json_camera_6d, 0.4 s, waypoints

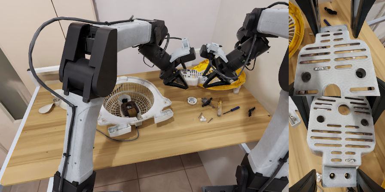R 215 -56 602, -61 51 61, 14 -68 72, 48. L 145 -60 619, 77 56 30, -20 66 -72, 72. Camera 538, -4 -73 -68
{"right": {"position": [0.215, -0.056, 0.602], "rotation": [-0.780, -0.523, -0.343, 0.143, -0.683, 0.716], "gripper": 0.048}, "left": {"position": [0.145, -0.060, 0.619], "rotation": [0.603, -0.493, -0.627, -0.203, 0.665, -0.719], "gripper": 0.072}}

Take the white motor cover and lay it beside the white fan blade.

{"right": {"position": [0.216, -0.057, 0.604], "rotation": [-0.790, -0.510, -0.340, 0.143, -0.692, 0.707], "gripper": 0.061}, "left": {"position": [0.145, -0.066, 0.617], "rotation": [0.600, -0.485, -0.636, -0.198, 0.681, -0.705], "gripper": 0.066}}
